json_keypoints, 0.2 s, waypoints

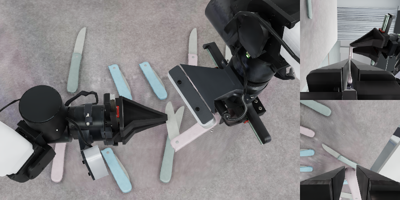R 239 -140 138, -8 14 -99, -92 -38 2, 19. L 237 -45 126, 5 -100 1, 4 1 100, 1. Camera 2 -15 723, 41 -2 -91, -1 -100 2
{"right": {"points": [249.1, -156.6, 256.8, 256.9, -132.1, 138.0, 221.1, -146.9, 138.9]}, "left": {"points": [231.7, 74.9, 125.3, 237.5, -44.8, 137.1, 236.7, -45.1, 115.7]}}

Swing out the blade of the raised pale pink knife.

{"right": {"points": [240.9, -161.3, 256.8, 244.2, -140.7, 138.2, 224.6, -144.5, 138.7]}, "left": {"points": [215.6, 81.8, 127.1, 242.1, -35.2, 137.5, 241.6, -35.4, 117.5]}}
